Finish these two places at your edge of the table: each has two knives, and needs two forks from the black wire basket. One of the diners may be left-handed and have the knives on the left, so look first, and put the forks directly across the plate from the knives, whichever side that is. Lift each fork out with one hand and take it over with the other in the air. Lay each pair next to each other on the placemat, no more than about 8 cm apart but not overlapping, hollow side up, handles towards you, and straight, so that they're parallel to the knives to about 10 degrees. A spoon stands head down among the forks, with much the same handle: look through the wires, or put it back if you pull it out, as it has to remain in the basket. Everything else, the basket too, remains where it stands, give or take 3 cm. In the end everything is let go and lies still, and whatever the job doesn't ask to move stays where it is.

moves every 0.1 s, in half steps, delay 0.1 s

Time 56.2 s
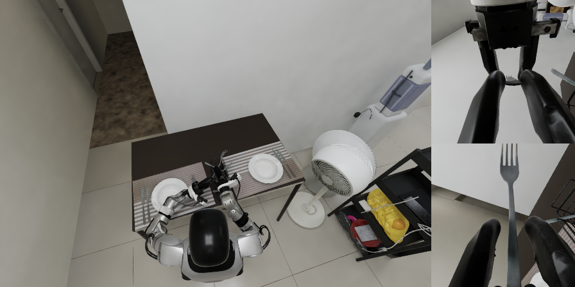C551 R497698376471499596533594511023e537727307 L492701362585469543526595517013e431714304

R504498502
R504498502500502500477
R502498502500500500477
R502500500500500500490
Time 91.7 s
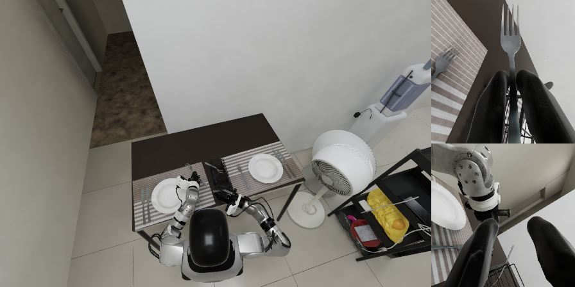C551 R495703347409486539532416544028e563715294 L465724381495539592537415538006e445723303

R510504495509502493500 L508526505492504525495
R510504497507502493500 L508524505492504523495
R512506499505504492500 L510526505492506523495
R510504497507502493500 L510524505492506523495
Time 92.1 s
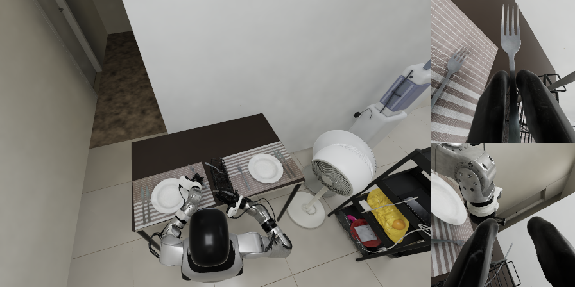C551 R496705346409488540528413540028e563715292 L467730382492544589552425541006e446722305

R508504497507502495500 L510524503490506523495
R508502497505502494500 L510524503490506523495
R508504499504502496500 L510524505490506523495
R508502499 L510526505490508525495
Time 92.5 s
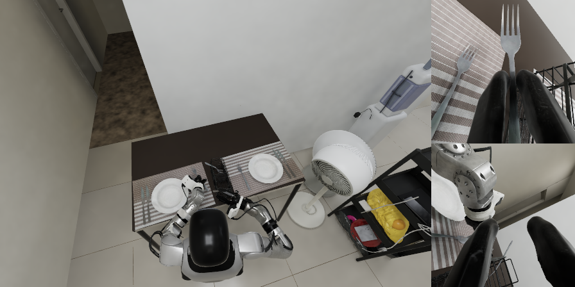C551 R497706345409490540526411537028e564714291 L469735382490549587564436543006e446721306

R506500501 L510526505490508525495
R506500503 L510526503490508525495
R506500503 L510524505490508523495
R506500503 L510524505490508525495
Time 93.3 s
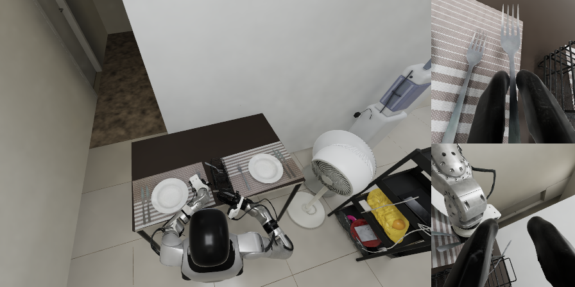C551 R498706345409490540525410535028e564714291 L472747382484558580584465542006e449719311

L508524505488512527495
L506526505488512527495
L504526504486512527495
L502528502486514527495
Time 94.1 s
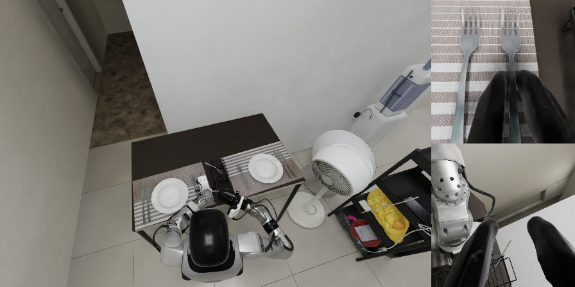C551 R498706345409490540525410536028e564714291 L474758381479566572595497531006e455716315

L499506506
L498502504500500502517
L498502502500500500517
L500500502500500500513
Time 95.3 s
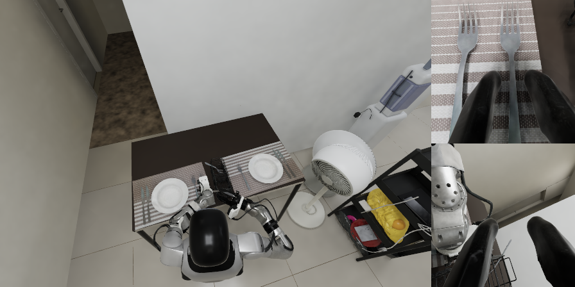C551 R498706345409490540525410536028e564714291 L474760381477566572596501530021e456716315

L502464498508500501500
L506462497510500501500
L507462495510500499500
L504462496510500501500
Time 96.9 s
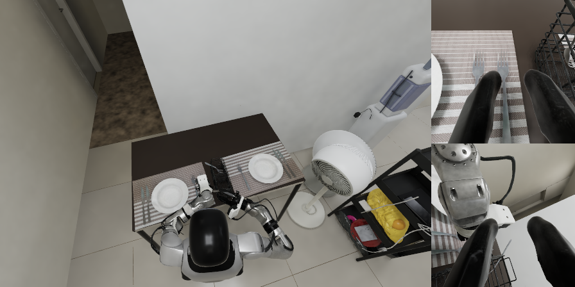C551 R498706345409490540525410536028e564714291 L476738379481549585596492526023e447716313

L501460508510506473500
L505462508508506473500
L507460507508506473500
L507462509506506472500e497504494
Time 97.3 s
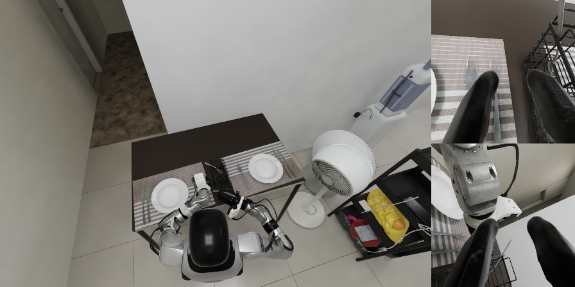C551 R498706345409490540525410536028e564714291 L476733380489547588596481522027e445716312

L505460508508504475500e497504494
L503464510506502476505
L509466511506502478505
L507468511506500480500
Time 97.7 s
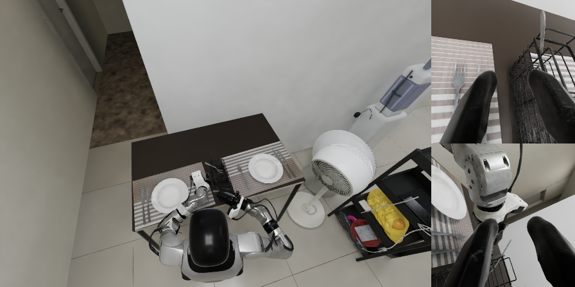C551 R498706345409490540525410536028e564714291 L477727381498545589593468519029e444716311

L507468511508500483500
L507470509508502483500
L507472509505502484500
L507474507505502486500
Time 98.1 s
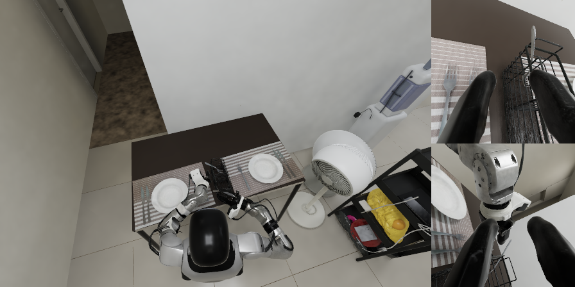C551 R498706345409490540525410536028e564714291 L478724382502543590590460518031e444716312

L505478508505500486500
L505480508505500486500
L505480510505498486500
L503482510503498488500
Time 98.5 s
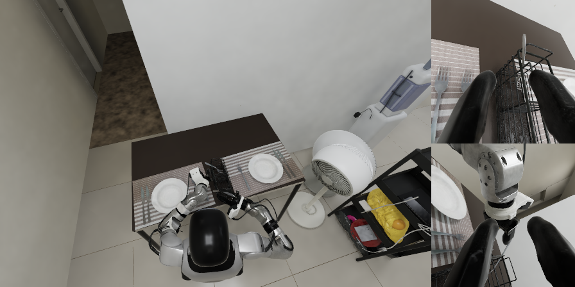C551 R498706345409490540525410536028e564714291 L480721383505541591587453516031e445716312

L501482510503498490500
L503484508503500490500
L501486508503498492500
L501488508503498492500
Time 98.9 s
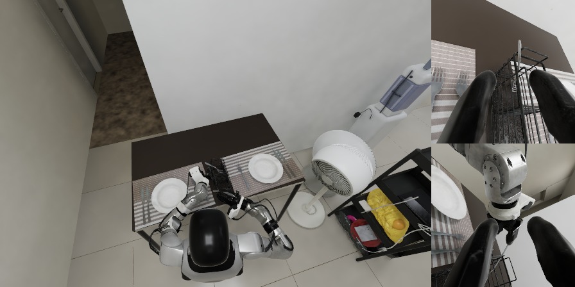C551 R498706345409490540525410536028e564714291 L480720385506540591585450516031e446716313

L503488508505498490500
L503488510505498490500
L499488510505498492500
L499490510505498492500
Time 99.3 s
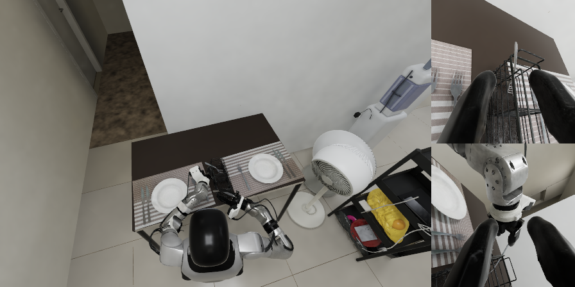C551 R498706345409490540525410536028e564714291 L481720386507539592583447516031e447716313

L501488510505498490500
L499488512505496490500
L499488508505498494500
L499488508505498494500
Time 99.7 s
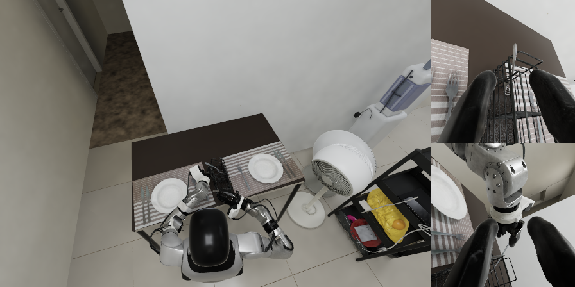C551 R498706345409490540525410536028e564714291 L481720387508538592581444516031e447716313

L501486510505498492500
L499488510505496494500
L497488508505498494500
L498488504
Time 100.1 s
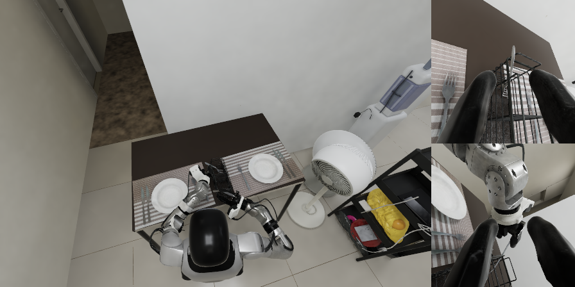C551 R498706345409490540525410536028e564714291 L482719388508538592580442517031e448716314

L500488504
L498490502
L500490502
L500492502
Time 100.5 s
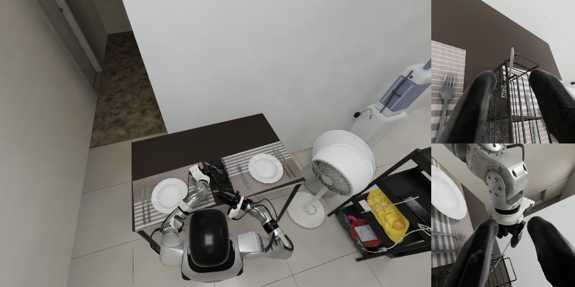C551 R498706345409490540525410536028e564714291 L482719388508537593579441516031e448716314

L500492502
L502494500
hold
hold
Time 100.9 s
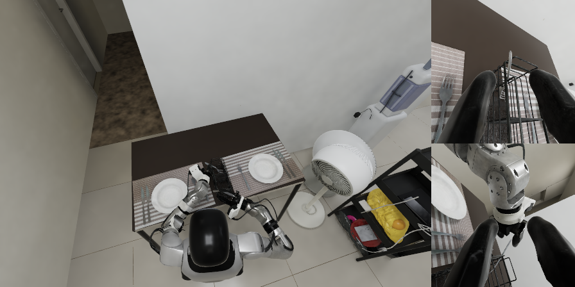C551 R498706345409490540525410536028e564714291 L482718388508536593579440516031e448716314

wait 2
L500502504502498500500
L499502508
L496506520506498503500
L498508528508498505500
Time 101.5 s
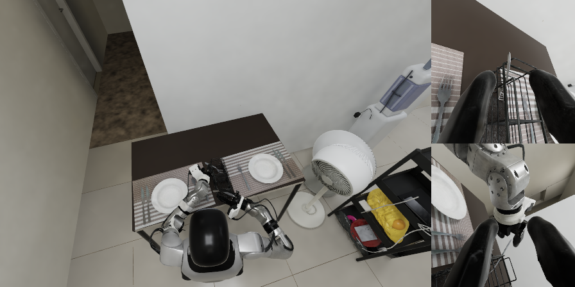C551 R498706345409490540525410536028e564714291 L482718389508535593578440516031e449716314

L497512532508498505500
L497514534507498507500
L496512526506498505500
L496510518
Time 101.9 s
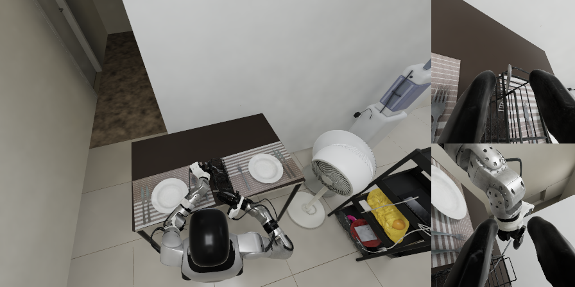C551 R498706345409490540525410536028e564714291 L481719394507531595579440514031e451715315

L499508512
L499504508500500504482
L500504504500500504482
L500502502500500502490
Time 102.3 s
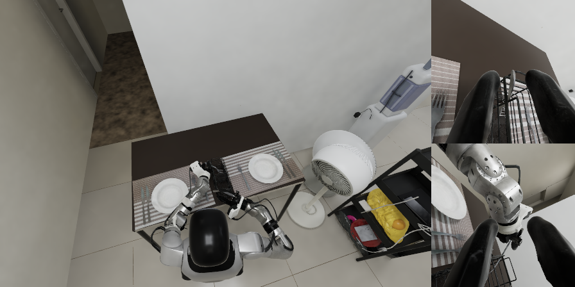C551 R498706345409490540525410536028e564714291 L481720396506530595579440514019e452714316

hold
hold
hold
L502500500500500502486
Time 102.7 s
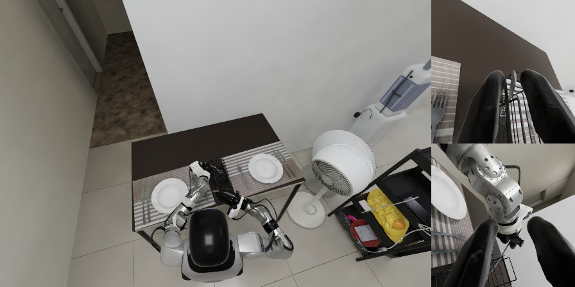C551 R498706345409490540525410536028e564714291 L481720397506530595579440514014e452714316

L502500500500500502486
L500490498
L498482498
L496458498
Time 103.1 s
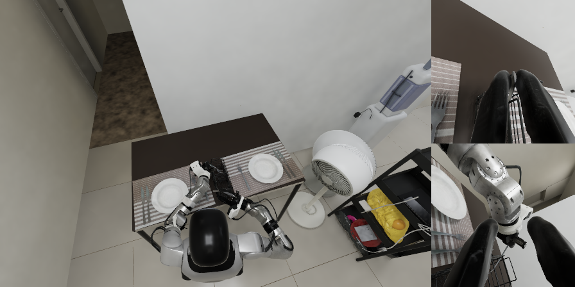C551 R498706345409490540525410536028e564714291 L481720397506530595579441514002e452714317

L492438497
L488420495
L486412495
L484410495
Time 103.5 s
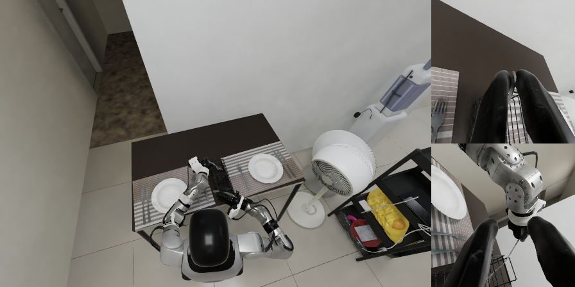C551 R498706345409490540525410536028e564714291 L480708396505530595580442514002e450709319

L486412495
L486428495
L488440495
L490464497
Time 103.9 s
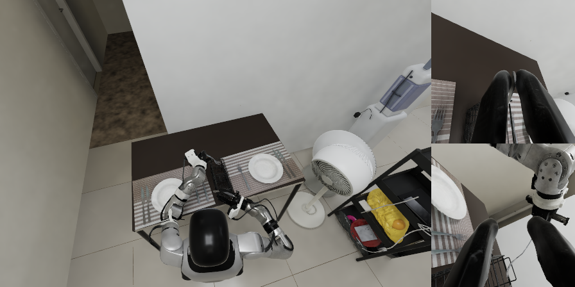C551 R498706345409490540525410536028e564714291 L478694396506529595580442513002e448703323

L492480497
L494492499
L494494499
L494494499
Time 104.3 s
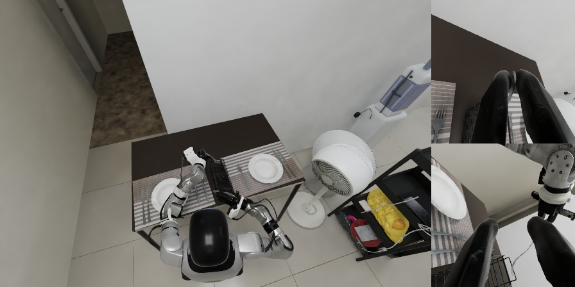C551 R498706345409490540525410536028e564714291 L478690396506530595580442514002e448700324

L494496501
L496496502
L494498501
L496498500
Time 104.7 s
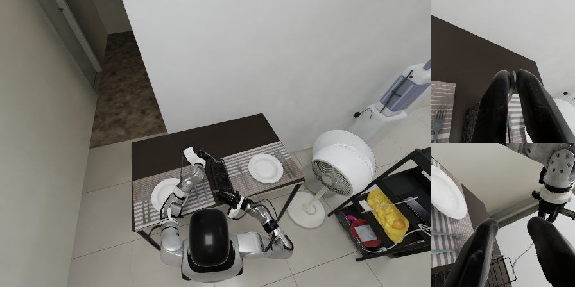C551 R498706345409490540525410536028e564714291 L477690396506530595580442514002e448700324

hold
hold
hold
R504496498498502500500
R506494499496504502500
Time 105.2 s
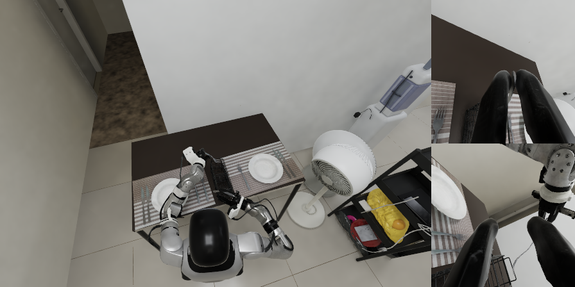C551 R498706345409491540525410536028e564713291 L477690396506530595580441514002e448700324

R510480497492508505500
R514472495487512507500
R516466495485514507500
R514468495487512507500
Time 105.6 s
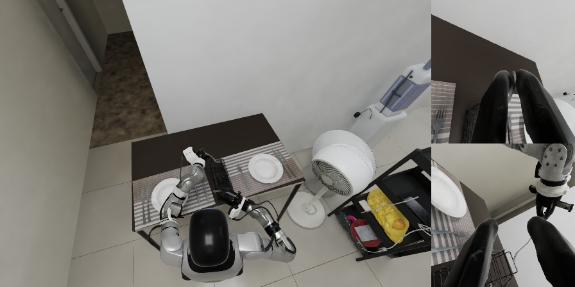C551 R500704345412492546529413540028e566712288 L477689395506530595580441514002e448700324

R514468499487512509500
R516470501485512509500
R518468504485512509500
R520470506485514511500 L500498500502502502498
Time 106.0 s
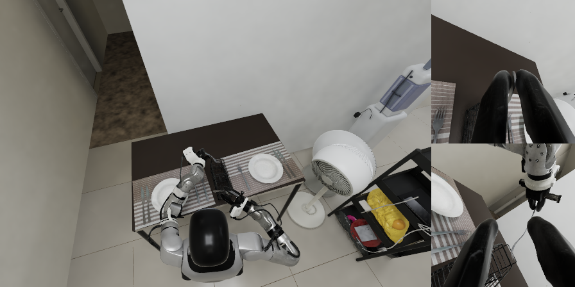C551 R503699344416493553536418545028e568708284 L477689395506530595580441514002e448700324

R521470508483514511500 L500496498503504506498
R521472510483514511500 L502496496505506508498
R521474512483512511500 L507490491509510517498
R521476516483514511500 L511488485512514525498
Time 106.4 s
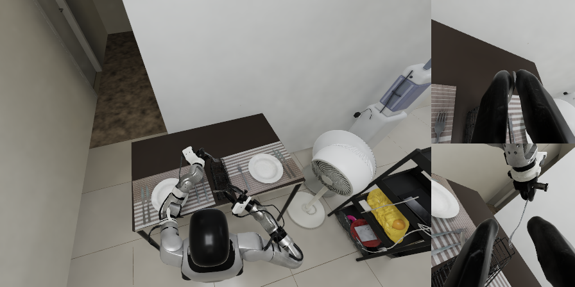C551 R506695346420494560543425550028e569705282 L477688395506528596581442512002e447700324

R522478518483514511500 L514484481515516533498
R522480520481514510500 L520482480519518538498
R522484522481512510500e511470507 L520482480521518540498
R522486524481512510500e511468509 L522480480523518540498
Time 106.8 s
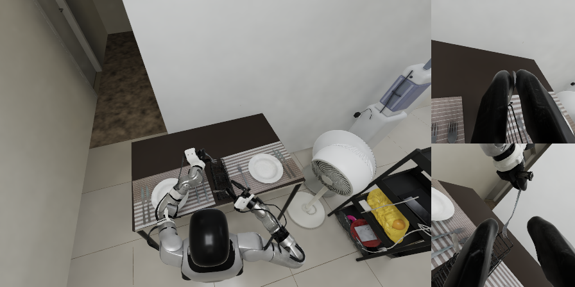C551 R510690349426496567553435554028e571703282 L479685392512520597591459498002e443698323

R524486526481512510500 L524482482522516542498
R527486531481514512500 L526484482522514542498
R525488530483512513500 L525486484522512542498
R525488532483512513500 L525488484520512542498
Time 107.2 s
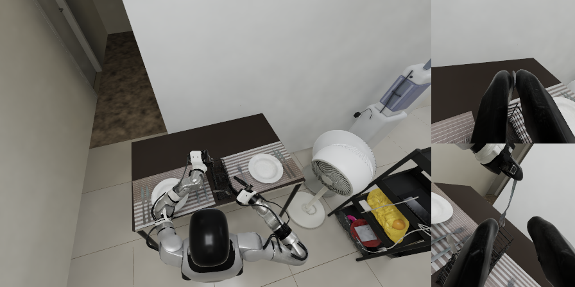C551 R513688353430500571560445558028e572698284 L483681389518511598597483484002e440696323

R523490532483512511500 L527490486520512542498
R523490534483510511500 L525492486522510542498e500492502
R523492534483510511500 L527494488522508542498e502492502
R523492536483510513500e504470518 L525494488522508542498
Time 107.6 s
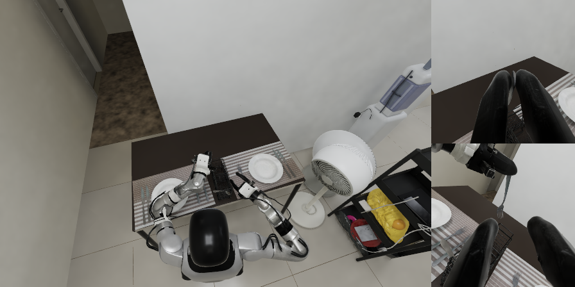C551 R516687357433503574566455561028e573695287 L488679386524504597596510475002e439693323

R523498536481510512500e504470518 L527496488522508542498
R521496536481510512500 L525500490522506542498
R521494536483510513500 L527502492520506542498
R519498536481510512500 L525502494520504542498
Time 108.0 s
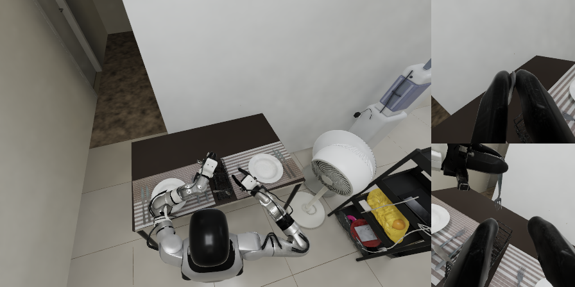C551 R518686363436507577571467562028e573691291 L494678383531498595589536472002e440690324

R521500538481510512500 L524506496520504542498
R519500538479508512500 L524508496520504544498
R519502538479508512500 L524508496520504544498
R519504538479508512500 L522510496520502544498
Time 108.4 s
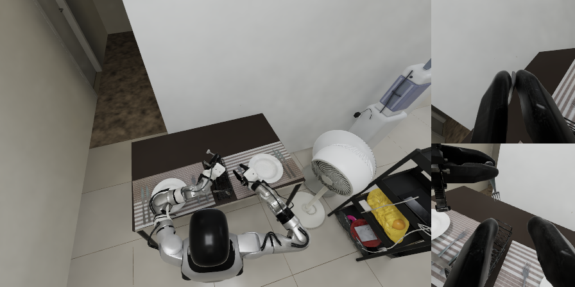C551 R520686368438512578575479563028e573687295 L499679381537495593575561473002e441686325

R517506538479508512500 L522514498520502544498
R515510537475506512500 L524516498520502544498
R513512537475506512500 L524516496520504542498
R513516537473506512500 L522518498518502542498
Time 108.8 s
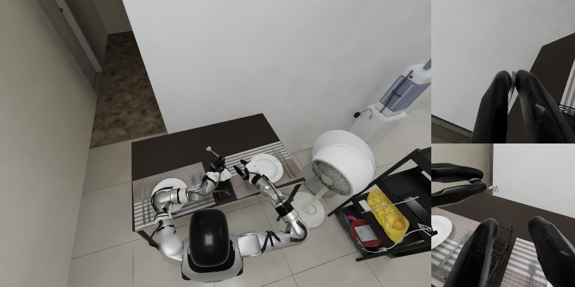C551 R521686374439517577577492563028e572685300 L504681380542495591555581479002e443682326

R511518535473506512500 L520520500518502544498
R509516535471506511500 L520520500518502544498
R505518535469504511500 L516524503516502544498
R503516532469504511500 L516524503516502542498
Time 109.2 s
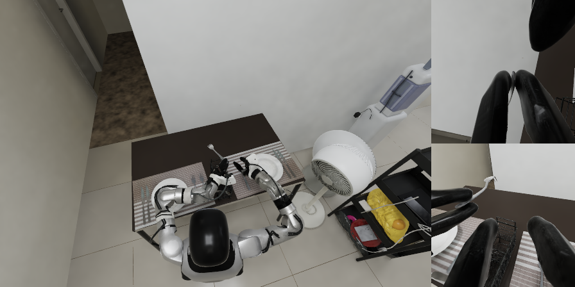C551 R521688379439524576578506562028e570686306 L509685378546498589534593485002e446678327

R500520528469504511500 L512526505516500542498
R496516526469502511500 L512524505516500542498
R498510518479502508500 L503516508512498527498
R499510514481502506500 L501516510512500525498
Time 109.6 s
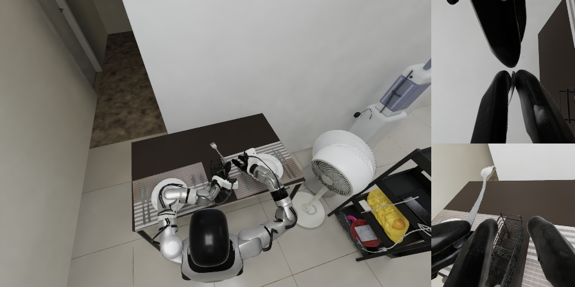C551 R519691384437534570578524558028e566687314 L513690377550504587506600492002e451674328

R495506512481502508500e482508526 L503518508511500529498
R487502513481500510500e477508532 L507522507515502535498
R491498511483502509500 L505524507515500537498
R501490510492504503500 L499516510512498525498
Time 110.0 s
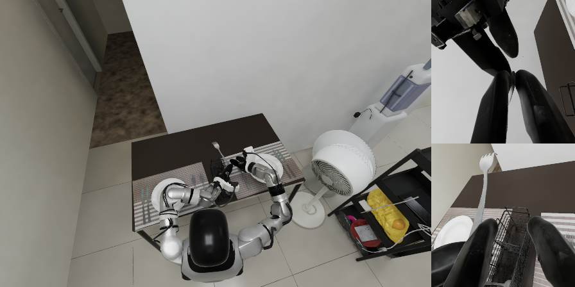C551 R517695386435540564576535555028e563688319 L515695376552509585488599498002e454672328

R497490506494502503500 L499512510510498521498e512502501
R492494503493500505500 L497514512510498523498
R492492503495498506500 L499510510510500521498
R492490503498500504500 L497510512510498519498
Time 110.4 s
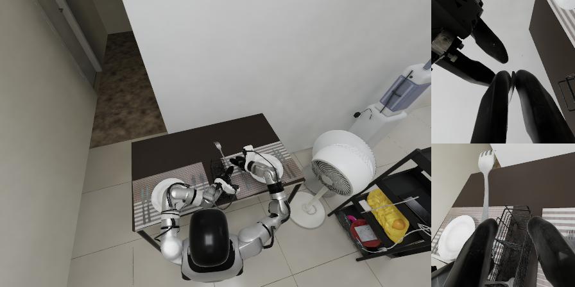C551 R517696387435543563576539551028e561688321 L516699375552513585473596501002e457671328

R492490501498498504500e485508515 L499510510509500517498
R490490501496498504500e482510517 L501510508508500519498
R496490504 L497508510508498519498
R503488506498504502500 L497508510509498517498
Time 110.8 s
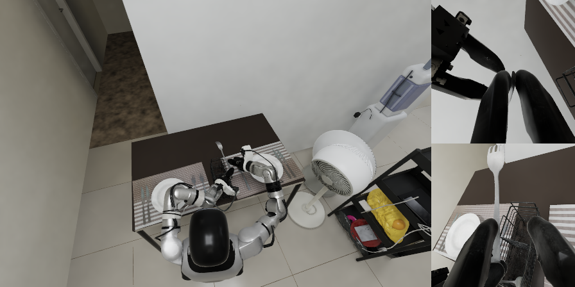C551 R515697386433545559574543551028e559689323 L516702375551517584462592504002e459670327

R496486504 L497506512509498513498
R492488503498500504500 L497504512509500511498
R492484501 L495498512507498507498
R492486501500498504500 L497496512507498507498
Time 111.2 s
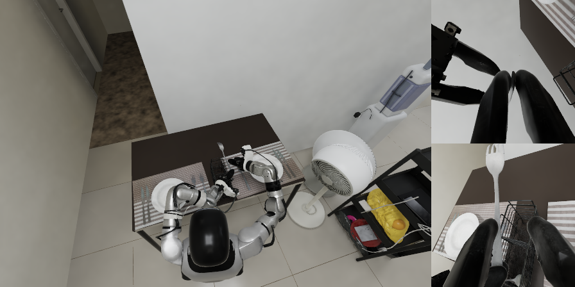C551 R515697386434547559575544549028e558689323 L516704375551520584454589506002e461669327

R492488501498498504500 L497498510507498507498
R492488501e485502513 L497500512507498509498
R492490501498498502500e485504513 L497498512507498509498
R494488503 L497498512507500509498
